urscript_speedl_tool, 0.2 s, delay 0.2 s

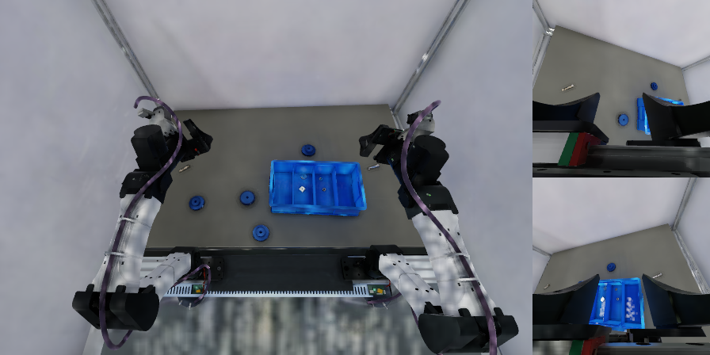R 306 553 421, -4 24 97, 96 27 -3, 84. L -242 555 442, 16 37 92, 92 -40 0, 84. Camera 855, -4 87 48, 100 4 0

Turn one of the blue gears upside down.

speedl(in_tool([0.000, 0.000, 0.000, 0.00, 0.00, 0.00]), a=5) # right
rq_move(0) # right
speedl(in_tool([-0.088, 0.015, -0.020, -0.14, -0.29, 0.46]), a=5) # left
rq_move(0) # left
